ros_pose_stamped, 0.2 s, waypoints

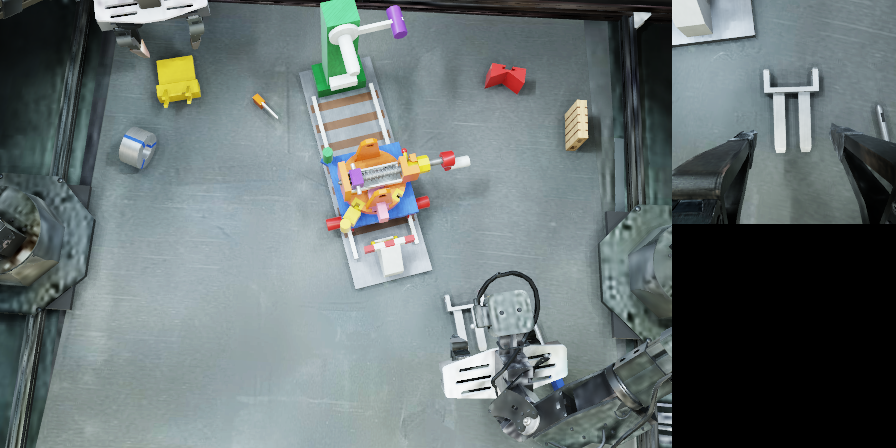R -104 -187 56, 55 13 -83, 21 -98 -1, 55. L 303 278 56, -3 0 -100, -23 97 1, 64. Camera -184 7 948, 25 1 -97, 5 -100 1
right_pose: {position: {x: -0.1036, y: -0.1867, z: 0.0560}, orientation: {x: -0.951, y: -0.100, z: -0.291, w: 0.036}}
right_gripper: {position: 0.0547}
left_pose: {position: {x: 0.3027, y: 0.2778, z: 0.0559}, orientation: {x: 0.116, y: -0.993, z: -0.003, w: 0.016}}
left_gripper: {position: 0.0639}

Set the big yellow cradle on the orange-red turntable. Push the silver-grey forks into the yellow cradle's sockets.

right_pose: {position: {x: -0.0978, y: -0.1860, z: 0.0484}, orientation: {x: -0.951, y: -0.099, z: -0.291, w: 0.036}}
right_gripper: {position: 0.0546}
left_pose: {position: {x: 0.3023, y: 0.2782, z: 0.0513}, orientation: {x: 0.117, y: -0.993, z: -0.004, w: 0.017}}
left_gripper: {position: 0.0646}
